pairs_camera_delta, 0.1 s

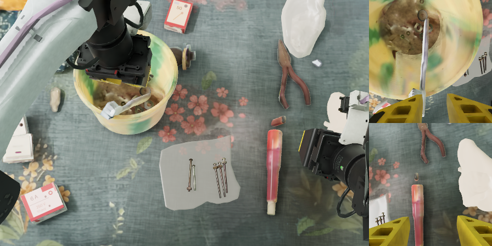R 228 33 748, -9 -26 96, 97 18 13, 45. L -89 -69 724, 10 37 92, 98 14 -16, 22. Camera 850, 7 -35 -93

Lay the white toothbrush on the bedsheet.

R: position x=+0 y=+0 z=+0 grip=+1 | L: position x=-3 y=+0 z=+12 rotation rx=-4.5 ry=+2.9 rz=-1.5 grip=+1
